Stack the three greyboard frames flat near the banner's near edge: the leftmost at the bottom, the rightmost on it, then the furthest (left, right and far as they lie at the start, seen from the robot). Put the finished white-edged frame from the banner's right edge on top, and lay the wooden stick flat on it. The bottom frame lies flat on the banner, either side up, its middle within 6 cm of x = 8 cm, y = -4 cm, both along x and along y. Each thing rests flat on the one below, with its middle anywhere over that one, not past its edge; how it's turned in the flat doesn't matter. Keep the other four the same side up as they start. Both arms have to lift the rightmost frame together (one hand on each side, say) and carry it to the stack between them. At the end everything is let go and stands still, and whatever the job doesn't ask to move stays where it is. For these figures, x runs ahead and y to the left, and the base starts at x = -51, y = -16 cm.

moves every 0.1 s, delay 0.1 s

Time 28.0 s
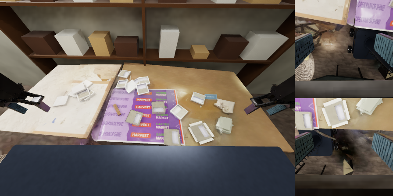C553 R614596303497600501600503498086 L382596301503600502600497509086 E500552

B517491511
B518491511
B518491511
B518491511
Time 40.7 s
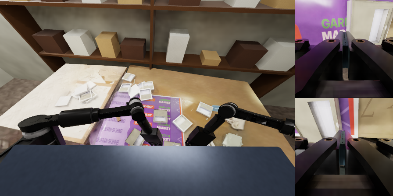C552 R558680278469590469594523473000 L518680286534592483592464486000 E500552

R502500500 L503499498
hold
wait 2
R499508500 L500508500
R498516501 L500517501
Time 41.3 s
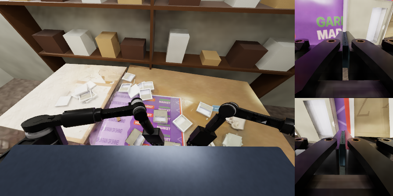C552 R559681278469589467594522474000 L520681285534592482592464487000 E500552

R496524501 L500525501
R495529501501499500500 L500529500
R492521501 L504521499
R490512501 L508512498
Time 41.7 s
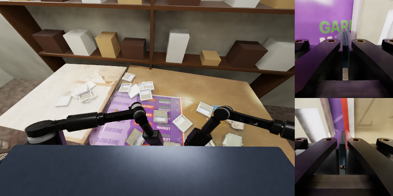C552 R558690279470590468594523474000 L520690285534592482592464488000 E500552

R490505501 L510504498
R491501501 L509501498
R493498501 L507499499
R495497501 L505497499
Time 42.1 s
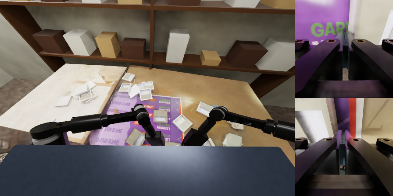C552 R555692279470590468594522475000 L523693285533593482593465488000 E500552

R496495501 L505494499
R495493501 L505493499
R496483501 L504483499
R496474501 L503473499
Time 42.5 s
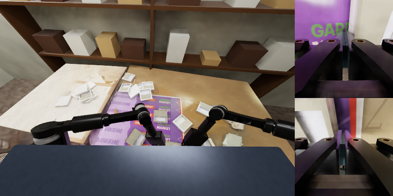C552 R555690279472590468594520474000 L523691285532593482593466488000 E500552

R497475501 L503474499
R497480501 L503479499
R497489501 L503489499
R496496501 L503496499
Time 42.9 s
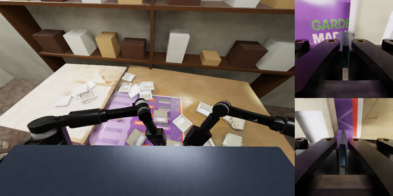C552 R555682279472590468594520474000 L523682286532593482593466487000 E500552

R496498500 L503498499
R497499501 L503499499
R497499501 L503499499
R496499500 L503498499
R496499500 L503498499
R497499500 L502499499
R489498503 L495499501
R482498505 L488498504
R469498509 L474498509
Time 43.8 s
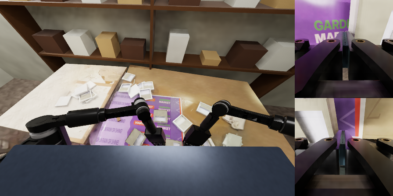C552 R553681280472590468594520474000 L521682286532593482593466487000 E500552

R459498513 L463498512
R447498517 L451499517
R439499519 L443499519
R434498519500500501500 L440500521
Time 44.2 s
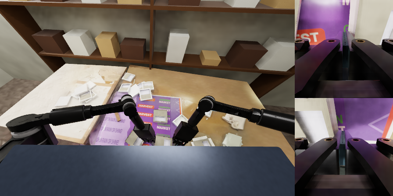C552 R536681286471590468594521474000 L504681292532593482593465487000 E500552

R434498518 L440500521
R436498518 L441499520
R436498518501500501500 L442499520
R444499515 L450501517500500500500
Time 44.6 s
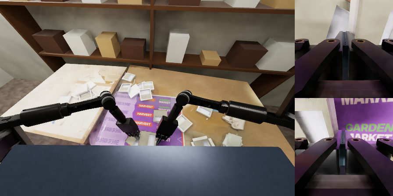C552 R511681295471590468594521474000 L479681301533593482593465487000 E500552

R451501513 L457503514
R465503508 L471504509
R477504504 L483504506
R488502502 L494502502
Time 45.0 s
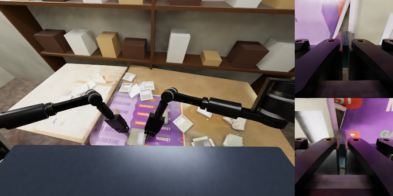C552 R495682300471590468594521473000 L463683307532593483593466486000 E500552

R494500500
R498499500 L502499499
R498499500 L502499499
R497499500 L503499499
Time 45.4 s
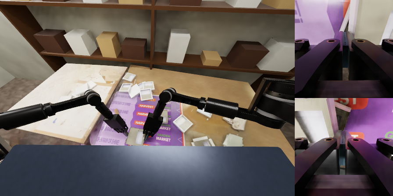C552 R494683300471590468594521473000 L461683307532593482593465486000 E500552

R497500501 L503499499
R497500500 L502499499
R497499500 L502499499
R497499500 L503499499
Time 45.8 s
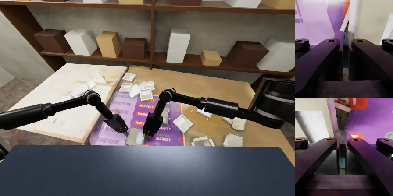C552 R494683300471590468594521473000 L461683307532593483593466486000 E500552

R498505500 L503505500
R498511500 L502511499
R497511500 L502511499
R497509500 L502509499
R500505500 L500505500
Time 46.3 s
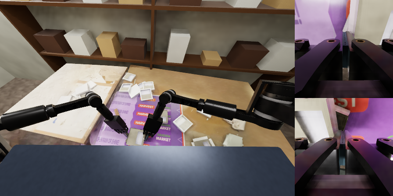C552 R494686300471590468594521473000 L461687307532593482593465486000 E500552

R503503500 L497502500
R507501499 L494500501
R510499498 L490499502
R507499499 L493499501
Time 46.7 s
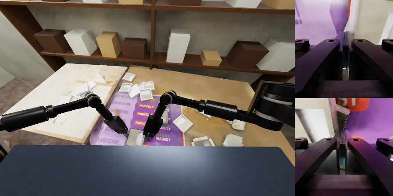C552 R494687299470590469594522474000 L460688307533593482592464487000 E500552

R503500500 L498500500
hold
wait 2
R501493500 L498492500
R502485499 L497485501
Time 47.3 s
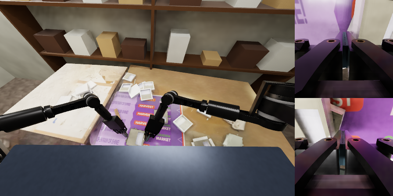C552 R495686299470590469594523474000 L459687307533593482592464487000 E500552

R510477506501500501500 L502477507
R517472512503500501500 L507471512501499499500
R530483528506500501500 L523482526504498499500
R539495540509499501500 L536496536506498499500
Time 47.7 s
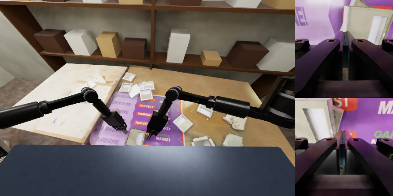C552 R500677302469590471594525475000 L461678311534593484592464487000 E500552

R544501545510500501500 L543500539506498499500
R544501544510500501500 L544499539506498499500
R544501545510499501500 L544499539506498499500
R543500545510499502500 L544500538506498499500
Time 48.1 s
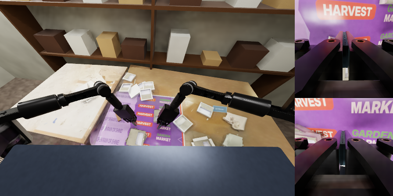C552 R518677320467593483594529481000 L478678327536593493592464488000 E500552

R543500544510499502500 L543500538506498499500
R544500544510499502500 L543499538507498499500
R538500538508499502500 L539499533506499499500
R533501533507499501500 L534499528505499499500
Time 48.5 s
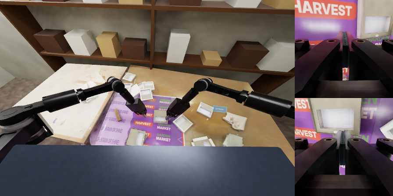C552 R535677338465594496593535488000 L496678343537593502592463487000 E500552

R523501523505500501500 L524500520503499500500
R515500515503500501500 L516500512502499500500
R507500507 L507499505
R502500502 L502500501
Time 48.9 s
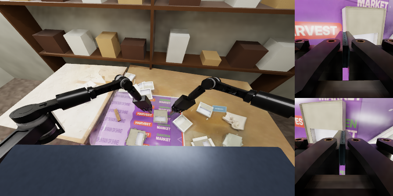C552 R544678346463593502593537492000 L505678350538592507592463487000 E500552

hold
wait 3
R500508500 L500507500
R499516500 L501516500
R498526499501500499500 L501526500
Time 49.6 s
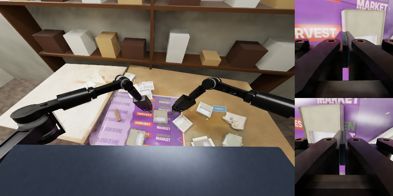C552 R545679347463593502593537491000 L505679351538592508592463487000 E500552

R497533499 L502532500
R496529499 L503528499
R495522499 L504522498
R492512500 L507512499
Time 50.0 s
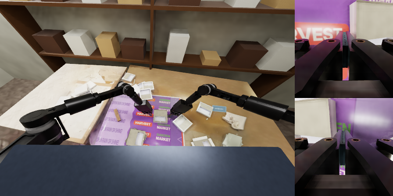C552 R543691347464593503593536491000 L505691351538592508592464487000 E500552

R490505500 L510504498
R491500501 L510500498
R494499501 L507499499
R495497500 L505497499
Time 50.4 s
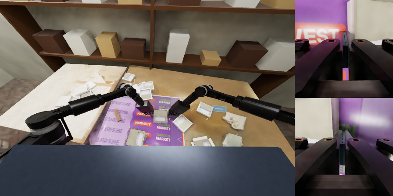C552 R541693347465593503593535492000 L508693351537593508592464487000 E500552

R495496500 L505496500
R496490500 L504490500
R497484500 L503484499
R497472500 L503472499
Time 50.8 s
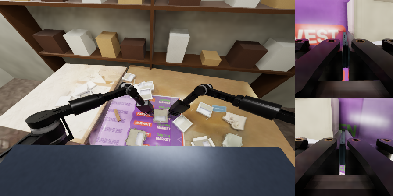C552 R541691348466594503593535491000 L508691351536593508593465488000 E500552

R497463500 L503464499
R498469501 L503469500
R498478501 L502478500
R497489501 L502489499
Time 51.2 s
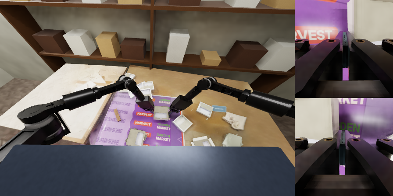C552 R541679348466594503593534491000 L508679352536593508593465487000 E500552

R497496500 L503496499
R497499499 L503499499
R498499500 L503499499
R498499500 L503499499
R497499500 L503499499
R497499499 L503499498
R497499499 L502499499
R493499495 L498499495500501500500
R488499490500501501500 L494498490500502500500
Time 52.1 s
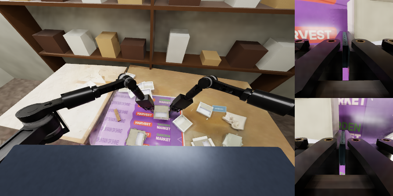C552 R540677348466594503593534491000 L508677352536593508593465487000 E500552

R480499481500503501500 L485498483500503500500
R474499474500504501500 L479499478499504499500
R466498466500505501500 L471499471499505499500
R461498461501505500500 L465499466500506499500
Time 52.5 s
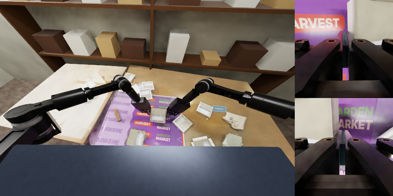C552 R532677339466594505593535486000 L500677344536593506592466482000 E500552

R458499458501505500500 L462500465500506500500
R457499458501505501500 L462500464500506500500
R457499458500505501500 L463499464500506499500
R457499458500505501500 L463500465499506499500
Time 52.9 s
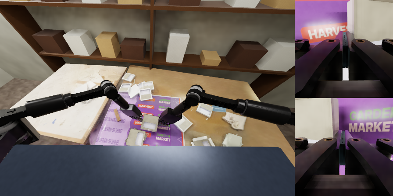C552 R516677322467594508591534477000 L484677330536593503590466474000 E500552

R458499458501505501500 L464500465499506500500
R459499459501505501500 L465500465499505500500
R464500465500504501500 L471501470500504499500
R469502471500503501500 L476503475500504499500
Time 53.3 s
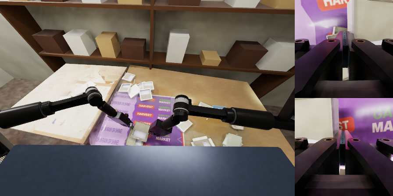C552 R500677305468594511589534469000 L469677316536593499587466466000 E500552

R479503480 L484504483
R485503487501501501500 L490504489
R492502494 L497502494
R496500498 L501500497
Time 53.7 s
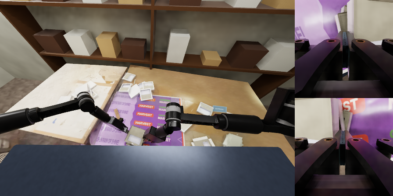C552 R493679298468594512588535466000 L462679310537593498586465463000 E500552

R498499500 L503499499
R498499500 L502499499
R498499500 L503499498
R498499500 L503499499
R498499500 L502499499
R497499500 L502499498
R497499501 L502499499
R498499501 L503499499
R498499500 L503499499
R498499500 L502499499
R498499500 L502499498
R497505500 L502505498
R498511500 L502510499
R498510500 L503510499
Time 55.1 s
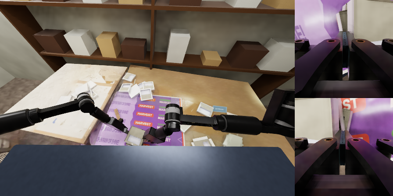C552 R493681297468594513587535466000 L462680310537593498586465463000 E500552

R498508500 L503508498
R500505499 L500505499
R503503498 L497503501
R507500497 L493500502
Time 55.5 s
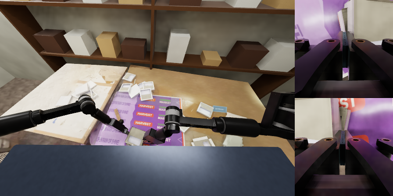C552 R493683297467594513587535466000 L462683310537593498586465463000 E500552

R510499497 L490499503
R507500498 L493499503
R503500500 L498500501
hold
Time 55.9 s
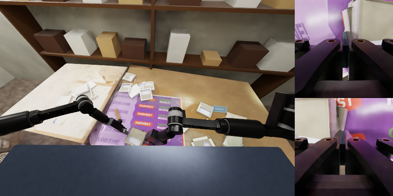C552 R495683296466593513587536467000 L460683310538593498586464463000 E500552

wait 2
R501491500 L498491500
R503483499 L497482501
R516476505500496500500 L505476503499497499500
R528472511500493499500 L514473505497494498500
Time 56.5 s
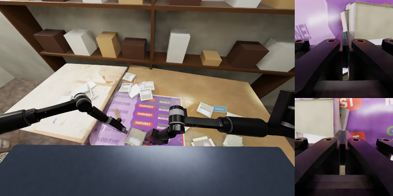C552 R496678295466593512588537469000 L460678310538592498586464464000 E500552

R544484523500489499500 L533484506496490497500
R554496531499485500500 L547496506495485496500
R560500535499485500500 L554500504495484494500
R560500534499485500500 L556501504496484494500
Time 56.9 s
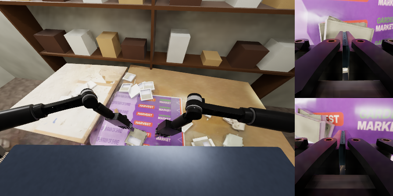C552 R514673304465593504593536488000 L475673313543590499589457483000 E500552

R559500535499485500500 L557501504496484494500
R558500535499485500500 L559500504496484493500
R557501535499485500500 L561501505497484493500
R557502534499484500500 L562503505498483493500
